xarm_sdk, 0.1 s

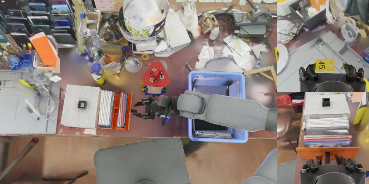R 387 -13 71, 17 64 -75, 97 -26 0, 39. L 601 611 64, 41 29 -87, 58 -81 0, 76. Camera 177 11 1228, 24 -4 -97, -18 -98 0
right.set_servo_cartesian([387.1, -12.6, 70.5, -179.9, -41.6, 75.0])
right.set_gripper_position(366)
left.set_servo_cartesian([600.7, 610.8, 64.3, 180.0, -30.0, 35.8])
left.set_gripper_position(724)

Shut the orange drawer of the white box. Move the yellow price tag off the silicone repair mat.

right.set_servo_cartesian([386.1, -11.5, 64.6, -179.9, -41.5, 75.0])
right.set_gripper_position(379)
left.set_servo_cartesian([604.1, 622.1, 59.9, 179.9, -29.9, 38.3])
